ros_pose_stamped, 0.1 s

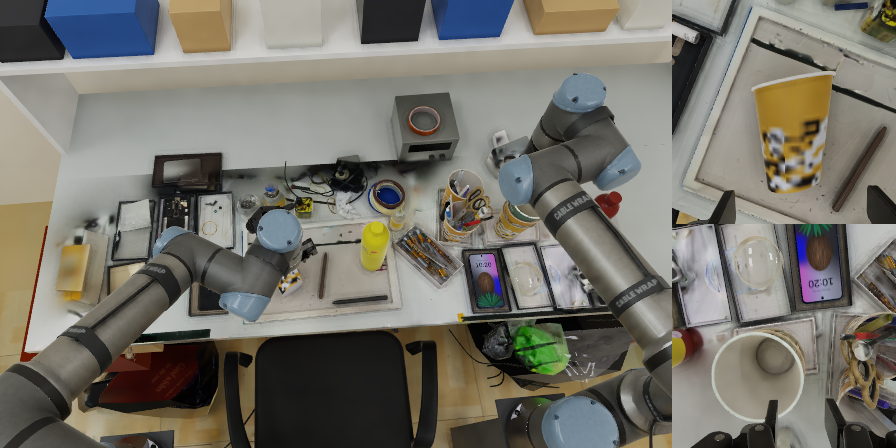R 512 -464 248, 0 -4 -100, 15 99 -4, 36. L 396 90 144, 14 5 -99, 38 -92 0, 88. Camera 5 8 1220, 41 -4 -91, -9 -100 0
right_pose: {position: {x: 0.5117, y: -0.4643, z: 0.2476}, orientation: {x: 0.075, y: 0.997, z: -0.021, w: 0.001}}
right_gripper: {position: 0.0357}
left_pose: {position: {x: 0.3961, y: 0.0896, z: 0.1441}, orientation: {x: -0.978, y: -0.195, z: -0.072, w: 0.014}}
left_gripper: {position: 0.0876}

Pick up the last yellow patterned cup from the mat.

right_pose: {position: {x: 0.5117, y: -0.4644, z: 0.2472}, orientation: {x: 0.075, y: 0.997, z: -0.021, w: 0.001}}
left_pose: {position: {x: 0.3971, y: 0.0899, z: 0.1387}, orientation: {x: -0.979, y: -0.192, z: -0.066, w: 0.012}}
